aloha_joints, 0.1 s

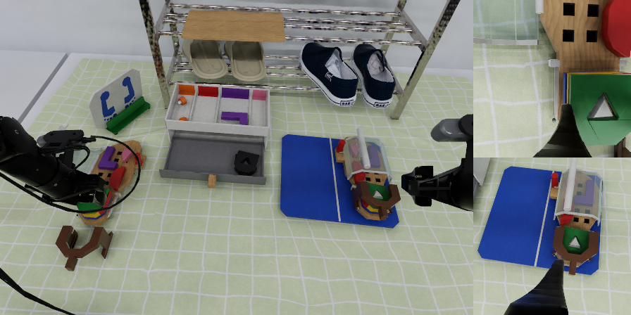R joints 4 55 -41 1 39 0, 270 -277 201, 65 6 -76, 8 -100 0, 65. L joints 11 90 -47 -18 43 26, 293 317 54, 20 -16 -97, -4 -99 16, 51. Camera -20 18 579, 64 1 -77, 5 -100 2
[0.193, 1.565, -0.824, -0.316, 0.745, 0.450, 0.51, 0.074, 0.953, -0.719, 0.026, 0.679, -0.009, 0.65]

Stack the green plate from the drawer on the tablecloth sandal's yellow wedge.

[0.188, 1.570, -0.822, -0.315, 0.739, 0.448, 0.11, 0.074, 0.953, -0.719, 0.026, 0.679, -0.009, 0.66]
